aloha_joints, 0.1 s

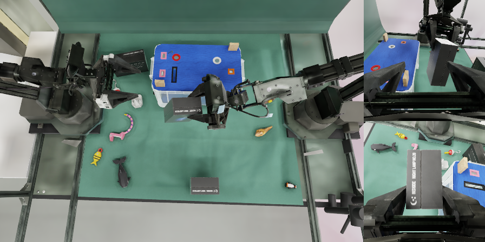R joints 12 -6 24 -29 19 23, -58 14 230, 0 82 -57, 98 11 17, 51. L joints 0 -53 68 -1 -11 -4, -3 178 289, 2 -100 -7, -100 -2 8, 74. Camera -302 24 873, 30 2 -95, 2 -100 -1
[-0.005, -0.925, 1.186, -0.014, -0.186, -0.066, 0.99, 0.206, -0.104, 0.422, -0.512, 0.327, 0.398, 0.68]

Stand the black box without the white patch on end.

[-0.005, -0.925, 1.186, -0.014, -0.186, -0.066, 0.99, 0.242, -0.065, 0.422, -0.503, 0.355, 0.486, 0.11]
